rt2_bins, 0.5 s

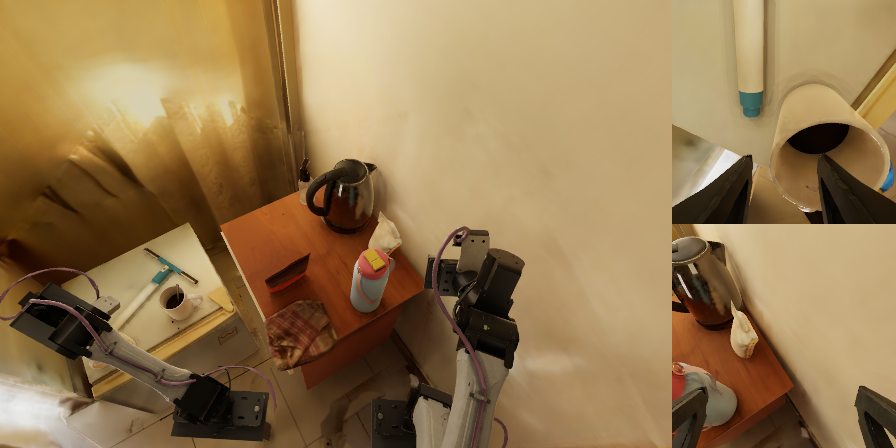R 273 -267 309, 82 3 -57, 2 -100 -2, 90. L 184 646 -81, 9 1 -100, -40 -92 -5, 41. Camera -96 -27 1000, 54 1 -84, 5 -100 2

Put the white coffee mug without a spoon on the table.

0 128 128 128 128 128 128 0 128 129 110 128 131 129 142
